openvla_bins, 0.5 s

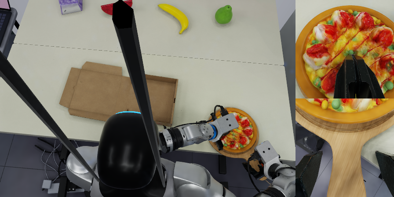R 366 212 908, -26 -13 96, 88 -44 19, 69. L 285 112 921, 75 3 67, 31 87 -39, 0. Camera 927, 0 -40 -91

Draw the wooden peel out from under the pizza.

132 135 120 127 127 129 88 129 127 127 130 130 127 0
